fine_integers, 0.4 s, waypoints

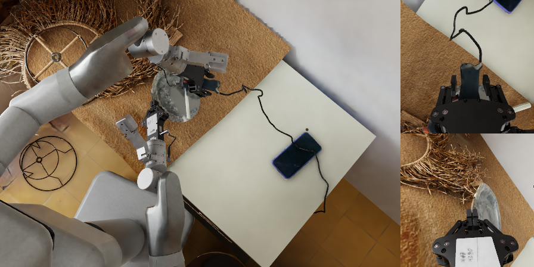R 453 25 114, 82 49 -31, 57 -60 56, 2. L 556 -101 198, 17 -54 -82, -95 -31 1, 46. Camera 233 -234 1204, 18 9 -98, 44 -90 0
45339,2532,11422,20834,13834,18083,195,55562,-10142,19785,21858,-15870,6718,4603

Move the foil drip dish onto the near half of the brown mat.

46565,4566,10764,22500,10933,17070,44,55556,-10126,19788,21869,-15881,6714,71
